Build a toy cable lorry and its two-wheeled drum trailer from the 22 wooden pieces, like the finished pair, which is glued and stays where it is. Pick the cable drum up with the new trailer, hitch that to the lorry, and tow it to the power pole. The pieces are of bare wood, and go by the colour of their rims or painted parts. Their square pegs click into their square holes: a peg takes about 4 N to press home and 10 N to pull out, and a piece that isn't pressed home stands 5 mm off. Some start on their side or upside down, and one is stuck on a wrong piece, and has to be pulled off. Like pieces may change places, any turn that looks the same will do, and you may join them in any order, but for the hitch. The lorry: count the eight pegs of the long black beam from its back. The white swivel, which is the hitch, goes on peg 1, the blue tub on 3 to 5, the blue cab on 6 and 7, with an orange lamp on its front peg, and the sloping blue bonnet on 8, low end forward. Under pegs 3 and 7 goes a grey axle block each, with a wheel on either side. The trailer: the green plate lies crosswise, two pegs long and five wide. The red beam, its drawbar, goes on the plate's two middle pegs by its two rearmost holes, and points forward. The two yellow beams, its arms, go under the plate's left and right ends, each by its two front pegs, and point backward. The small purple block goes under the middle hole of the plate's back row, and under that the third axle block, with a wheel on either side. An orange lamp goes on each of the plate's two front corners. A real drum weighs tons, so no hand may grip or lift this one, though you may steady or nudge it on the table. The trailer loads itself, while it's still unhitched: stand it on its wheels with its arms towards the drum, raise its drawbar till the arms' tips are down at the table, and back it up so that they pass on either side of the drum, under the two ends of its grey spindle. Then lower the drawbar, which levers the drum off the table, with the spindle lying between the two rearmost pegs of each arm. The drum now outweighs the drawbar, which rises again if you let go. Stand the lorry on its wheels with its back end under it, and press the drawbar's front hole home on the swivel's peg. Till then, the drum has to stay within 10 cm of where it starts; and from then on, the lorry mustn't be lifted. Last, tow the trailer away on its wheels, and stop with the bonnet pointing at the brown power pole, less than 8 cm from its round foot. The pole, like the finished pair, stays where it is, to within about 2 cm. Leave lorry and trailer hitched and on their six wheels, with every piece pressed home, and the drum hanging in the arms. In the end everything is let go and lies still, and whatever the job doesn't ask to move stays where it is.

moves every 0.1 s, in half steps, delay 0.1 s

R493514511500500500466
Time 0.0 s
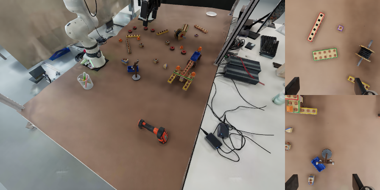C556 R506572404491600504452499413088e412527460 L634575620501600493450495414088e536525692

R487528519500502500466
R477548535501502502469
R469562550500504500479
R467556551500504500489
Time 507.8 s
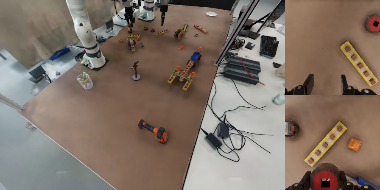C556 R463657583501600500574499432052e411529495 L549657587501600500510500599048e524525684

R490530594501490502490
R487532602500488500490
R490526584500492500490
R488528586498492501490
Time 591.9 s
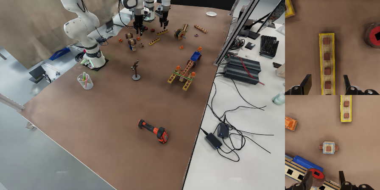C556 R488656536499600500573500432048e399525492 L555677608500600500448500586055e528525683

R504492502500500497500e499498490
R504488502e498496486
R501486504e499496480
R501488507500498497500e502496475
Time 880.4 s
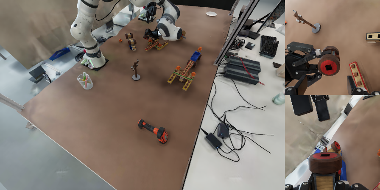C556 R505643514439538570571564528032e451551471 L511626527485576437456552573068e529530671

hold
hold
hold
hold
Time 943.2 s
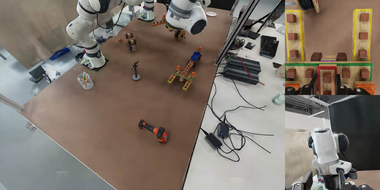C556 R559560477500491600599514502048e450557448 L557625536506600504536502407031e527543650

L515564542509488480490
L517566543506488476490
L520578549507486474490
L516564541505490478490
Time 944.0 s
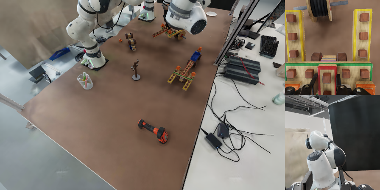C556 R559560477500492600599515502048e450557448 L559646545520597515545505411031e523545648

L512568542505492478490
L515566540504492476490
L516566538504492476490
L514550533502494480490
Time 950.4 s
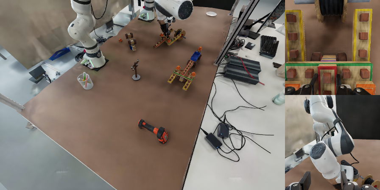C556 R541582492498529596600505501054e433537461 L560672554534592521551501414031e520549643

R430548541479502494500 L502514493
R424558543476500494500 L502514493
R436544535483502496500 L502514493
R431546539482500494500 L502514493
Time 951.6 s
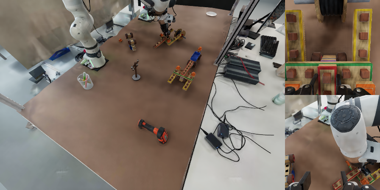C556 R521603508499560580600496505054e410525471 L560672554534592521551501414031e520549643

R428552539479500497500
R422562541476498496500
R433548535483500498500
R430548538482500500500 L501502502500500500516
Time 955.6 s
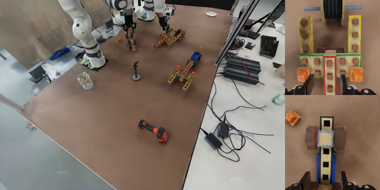C556 R465662550502600500593498536053e393524487 L555657551533592521551501414047e518546646

R497512490498512504500 L502504499
R495512488498512504500 L502504499
R495510488498510504500 L502504499
R497510490498508504500 L502504499
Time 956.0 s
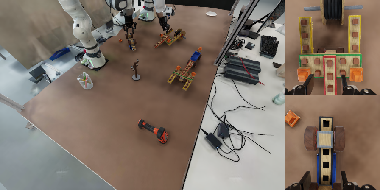C556 R465662550501600500594499534053e394524487 L555657551533592521551501414047e518546646

R495508491498506504500 L502504499
R495504494
R495502497
R496498498
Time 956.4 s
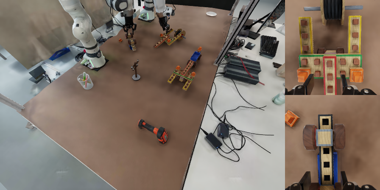C556 R465664549500600500595500531053e395524487 L555657551533592521551501414047e518546646

R496498498
R497498497
R497498497
R499498498
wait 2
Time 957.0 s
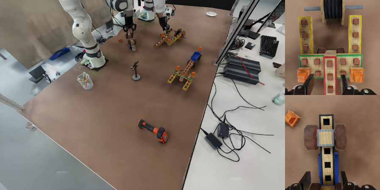C556 R464664549499600500595501531053e395524487 L555657551533592521551501414047e518546646

hold
R502496499
R502496499
R502496499
R503496500
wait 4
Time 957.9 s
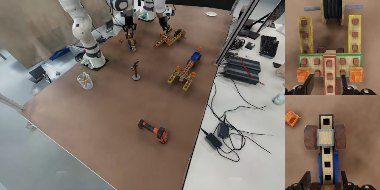C556 R464663549500600499595501531053e395524487 L555657551533592521551501414047e518546646

hold
R499514498
R499528498
R499542498
R497556500
R500562503
R499564506
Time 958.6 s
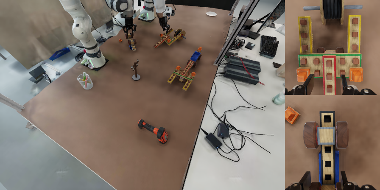C556 R464667547500600497595501532053e399524488 L555657551533592521551501414047e518546646

R499560508507502499500
R498556510507502499500
R498552510507502499500
R499548508504502499500
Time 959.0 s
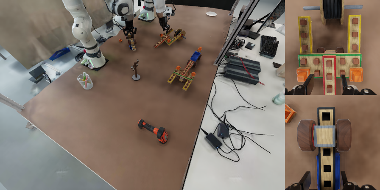C556 R464673547500600497595501532053e405525488 L555657551533592521551501414047e518546646

R499538508504502499500
R499534508506504501500
R499532511507504499500
R500528513507502499500
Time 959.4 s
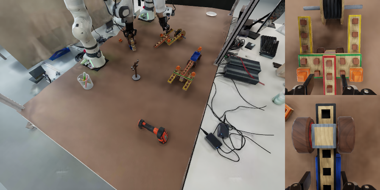C556 R464677547499600497595502532053e409527489 L555657551533592521551501414047e518546646

R499528511507502499500
R497528513507502499500
R497528513507502499500
R496528514506502501500
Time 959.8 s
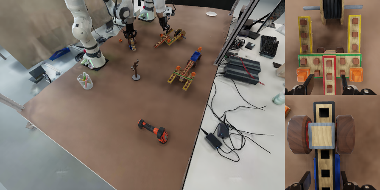C556 R465679547500600497595501532053e412527489 L555657551533592521551501414047e518546646

R495524512
R496520514506502501500
R496516517507502499500
R498514517507502499500
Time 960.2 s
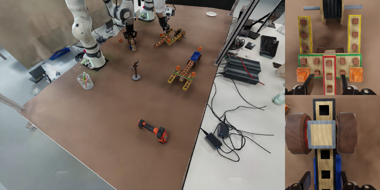C556 R465680546499600497595502531053e414528489 L555657551533592521551501414047e518546646

R497512515506502498500
R497512515
R495512512
R492510509
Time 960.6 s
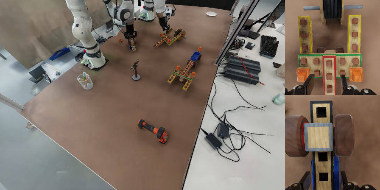C556 R465681547500600499595500531053e415528489 L555657551533592521551501414047e518546646

R494506505
hold
hold
R502498496
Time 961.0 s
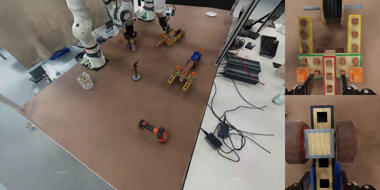C556 R464682549500600500595500530053e416529489 L555657551533592521551501414047e518546646

R501498494
R499498496
R500498497
R500496497
R500496497
R500496497
R500496497
R500496497
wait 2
R500498500500500500460
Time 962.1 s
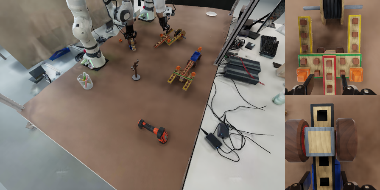C556 R464682548500600500595500531053e416529489 L555657551533592521551501414047e518546646

R498500501501500502460
R498500501501500502460
R498502501501500502460
R498500501501500502468
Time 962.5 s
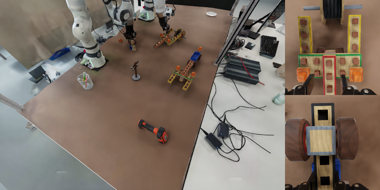C556 R464682548501600500595499531033e415528489 L555657551533592521551501414047e518546646

R498500501501500502468
R498500501501500502468
hold
hold
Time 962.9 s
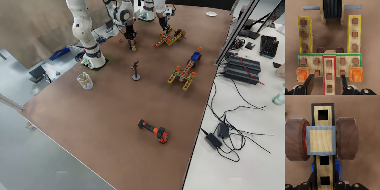C556 R464682548500600500595500530033e415528489 L555657551533592521551501414047e518546646

hold
hold
hold
hold
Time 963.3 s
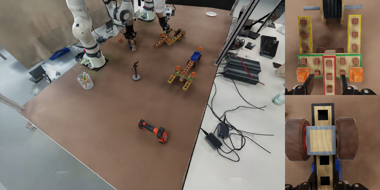C556 R464682548500600500595500530033e415528489 L555657551533592521551501414047e518546646

hold
hold
R501482502 L495494504499498506523
R501464502 L490488506499496511523
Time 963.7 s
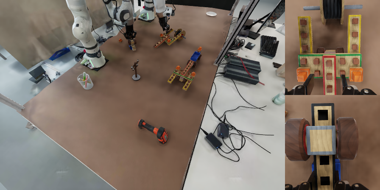C556 R464682548500600500595500530033e415528489 L555657551533592521551501414049e518546646

R507438505497498490490 L479478512498494523521
R514414504492498478490 L470466517497492534512
R521408506489496462490 L461450525497488544500
R523408509489498452490 L456440532498486551500
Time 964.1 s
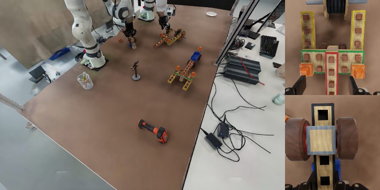C556 R465674552506600502594494533033e407526489 L552655551521596520555505416070e520544648

R525414511488500445490 L450434539501486554500
R527418517488502442490 L445434543501488557500
R532420520491502440490 L441436544503488557500
R538420523493502438490 L441438544503488557500
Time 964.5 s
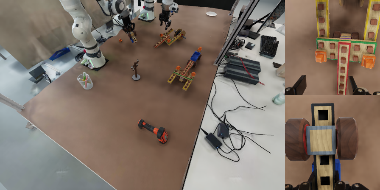C556 R467665554527596497590476537033e395524489 L548648554497598519558517420070e525541652

R542420522493502438490 L439438543503488557500
R545418522493502438490 L440438540503490557500
R549412524491504437490 L438436538505490559500
R553406529493504435490 L438434538506490557500
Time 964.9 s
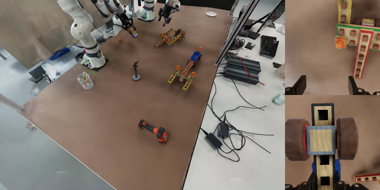C556 R469657557551586494580455541032e384525491 L541641558470594518558533425070e529539655

R556400536493502433490 L439432536506490557500
R556396542495502431490 L442432533505490556500
R556394545496500433490 L443430532505492556500
R554392549498500432490 L443430532506492557500
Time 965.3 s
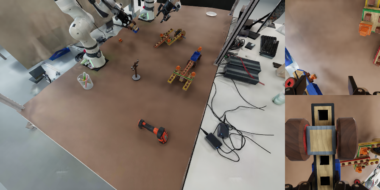C556 R473649560572568490564438545032e375527495 L534633562444581517552550431070e533538657

R552390553498500432490 L442428533505492559500
R551388554498498432490 L443430532505492559500
R549386558499498430490 L443434532507492559500
R547384560499496430490 L443436535507492559500
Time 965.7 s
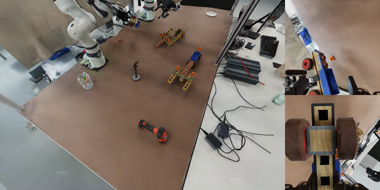C556 R477640563588545487545427550032e366531502 L527624566424563514541564435070e537538658

R545382564499496430490 L444438533509494560500
R544380565499494430490 L444438533509494560500
R541382568499494430490 L442442530507496559500
R536384569500494432490 L439444530508496556500
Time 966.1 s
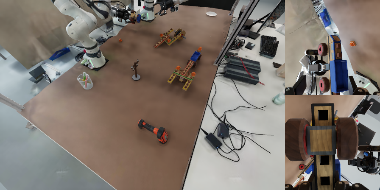C556 R482631566597520485525421555032e357539511 L521616570409540513525576441070e540539659

R528396565502494441490 L435460525503498541500
R521408563504492452490 L438472523500500528500
R516418560506492461490 L444480518500502518500
R511426556509492467490 L452480517497502513500
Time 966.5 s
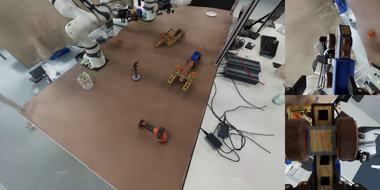C556 R485624569599499485508420560032e349550519 L513613572403523512512582444070e541540658

R508430553511492473490 L459480516498500510500
R507434552511492475490 L463482515498500507500
R505436550512492477490 L465484514497500505500
R504438549512492477490 L466486513
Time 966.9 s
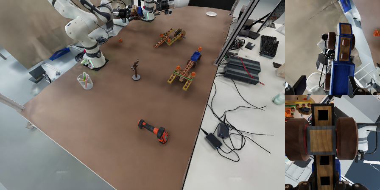C556 R487621570599491485502421561032e346555522 L509613573403519513509583444070e540539658

R504438549512492477490 L466488510
R504440549512492480490 L470488507
R503442547513490481490 L474488506
R503444547513490484490 L478488505
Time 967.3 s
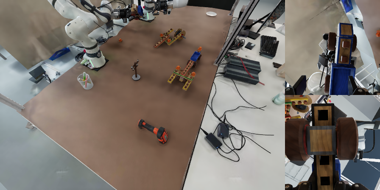C556 R487620571598488485499422562032e345557523 L506613574403519514508583444070e539539659

R502446546513490484490 L483488504
R502448546514492486490 L484488503
R500448544514492486490 L484488503
R501456538511494488490 L485490504
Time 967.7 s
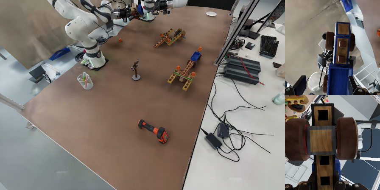C556 R487618572598485487496421561032e345557524 L505612574403518513508582444070e539538659

R501470526508496494490 L490494503
R502484512505498496490 L497496503
R503494500
R501500494 L504502499
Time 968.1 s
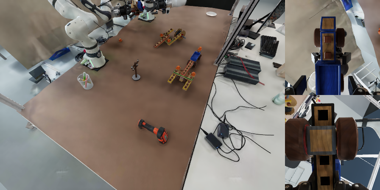C556 R487614577598481489491419557032e345557524 L504611575402518512508582443070e538537661

R501500494 L504502499
R499502496 L502502499
R499502496
R499502496
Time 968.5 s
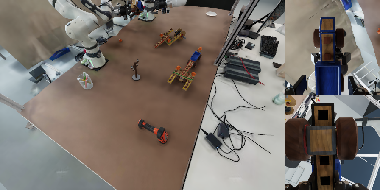C556 R487613577598481488491418557032e346557524 L504611575402518512508582443070e538537661

R499502496
R499502496
R499502496
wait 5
L490502498
L476504496
L463506497
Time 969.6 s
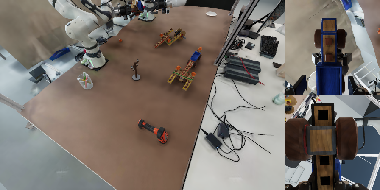C556 R488614576597481488491418557032e345557524 L503611575402518512508581443070e537537661

L455510499
L463508502
L465508505
L471504506
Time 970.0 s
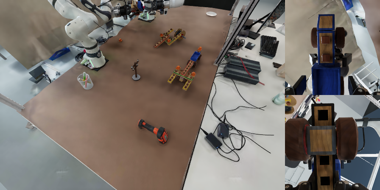C556 R487613576597481488491418557032e345557524 L498612574402518513507582443070e536537660

L472504507
L475500508
L476500509
L476498509
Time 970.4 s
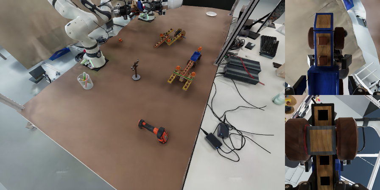C556 R487613576597481488491418557032e345557524 L495613574402517513507582443070e535537660

L476498509
L479496510
L484496508
L486496509
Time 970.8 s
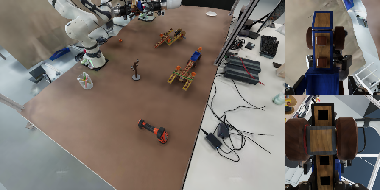C556 R487614576598481488491418557032e345557524 L493614574402517513507582443070e534536660

L488496507
L488496507
L491494508
L491494508
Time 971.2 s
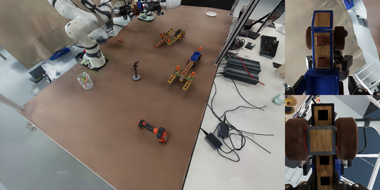C556 R487614576598481488491418557032e345557524 L492614574402517513507582443070e534536660

L494494508
L494494508
L494494508
L497496505
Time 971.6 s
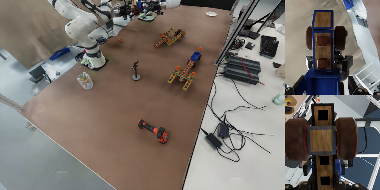C556 R487614576598481488491418557032e345557524 L491614575402518513507582443070e534536661

L500498503
hold
L504500499
L503500497
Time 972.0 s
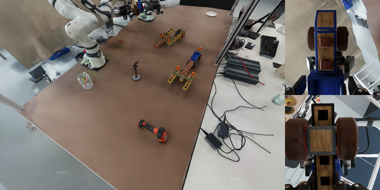C556 R487614576598481488491419557032e345557524 L490613576402518512508582443070e533535663

hold
hold
hold
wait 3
L502502499500500500460
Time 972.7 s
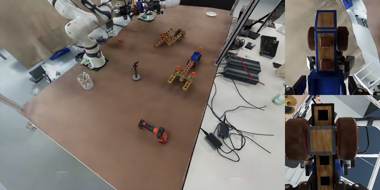C556 R487614576598481488491419557032e345557524 L491613576402518512508582443070e533535663

L502502499500500500460
L502502499500500500460
L502502499500500500460
L502502499500500500460
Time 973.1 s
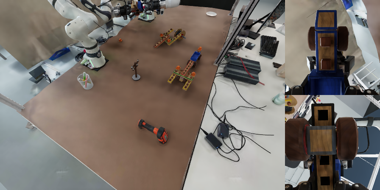C556 R487614576598481488491419557032e345557524 L491613576402518512508582443053e533535663

L502502499500500500460
L502502499500500500460
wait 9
R498500501
R498500501500500500516
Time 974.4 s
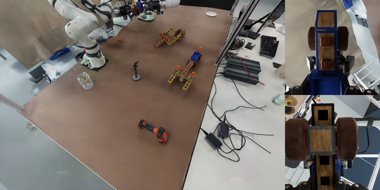C556 R487614576598482488491419557032e345557524 L491613576402518512508582443053e534535663

R498500501500500500516
R498500501500500500516
R498502501500500500509
R496504501 L497490503
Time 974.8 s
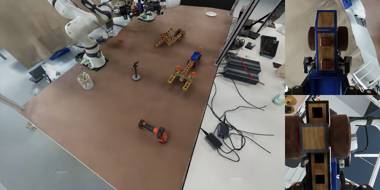C556 R488613576598481488491418557049e345557524 L491615575402518511509582443053e534535662

R496504501 L497490503
R496504501 L497490503
R496504501 L497490503
R496504501 L498490504
R497504500 L497492505
R497504500 L496494508
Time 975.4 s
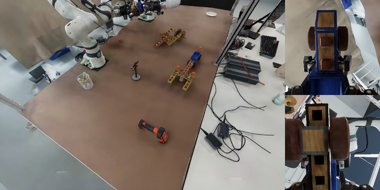C556 R487613576598482488491418557049e345557524 L491614575402519511509581442053e534535662

R482506500 L504492507
R467508501 L512492505
R466506500 L515492506
R465506498 L519494505
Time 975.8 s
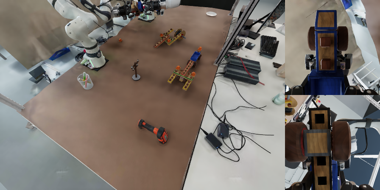C556 R485614578598482489491419557049e344557523 L491614575402518512508581442053e534535662

R468506493 L521494503
R473506489 L521496503
R477506488 L519496505
R478506487 L519498505
